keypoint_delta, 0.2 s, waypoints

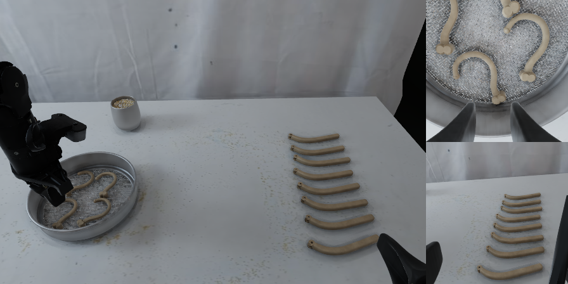R 248 306 182, -15 24 96, 99 8 14, 100. L -293 404 341, 0 100 -1, 82 0 -58, 27. Camera 485, 0 64 77, 100 1 0

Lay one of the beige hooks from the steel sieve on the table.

L502503503496500500504500496
